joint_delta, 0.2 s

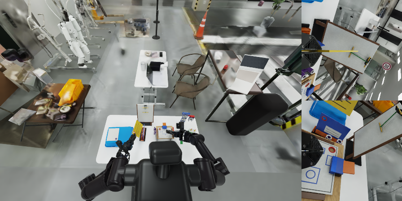R joints -8 -41 21 -103 -68 45 3, 454 -123 217, 46 63 -63, 36 -78 -51, 0. L joints 20 49 -33 -100 63 -29 -4, 399 217 236, 90 -39 -20, -26 -83 50, 4. Camera -81 67 1420, 62 -1 -79, 1 -100 2

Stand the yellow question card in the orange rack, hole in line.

R423523534514526564422500 L469466483522400518605496
